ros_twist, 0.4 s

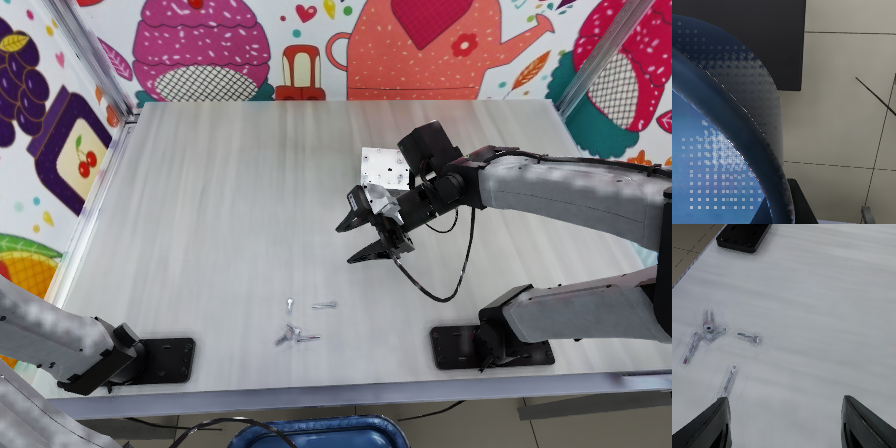R 149 -62 115, -20 83 -51, 96 27 6, 56. L -183 117 29, -4 -11 -99, -2 99 -11, 3. Camera -123 -12 609, 53 -5 -85, -5 -100 3

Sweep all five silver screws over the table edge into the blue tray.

right_twist: {linear: {x: 0.019, y: 0.099, z: -0.063}, angular: {x: 0.13, y: 0.04, z: 0.10}}
right_gripper: {position: 0.088}
left_twist: {linear: {x: 0.003, y: 0.001, z: -0.117}, angular: {x: 0.01, y: -0.01, z: 0.00}}
left_gripper: {position: 0.000}
